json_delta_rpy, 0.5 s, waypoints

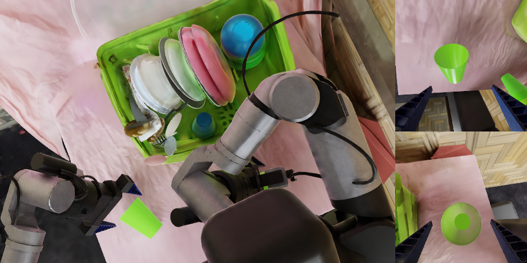R 164 -155 188, -12 -63 -77, -98 21 -2, 100. L 274 180 123, -23 -38 -90, 37 -89 28, 103. Camera 134 48 1278, 20 -10 -97, -44 -90 0

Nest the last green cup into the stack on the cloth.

{"right": {"position": {"x": 15.1, "y": -24.6, "z": 46.1}, "rotation": {"roll": 15.0, "pitch": 3.3, "yaw": 8.1}}, "left": {"position": {"x": -0.9, "y": -1.3, "z": 0.0}, "rotation": {"roll": -0.1, "pitch": 0.2, "yaw": 0.0}}}
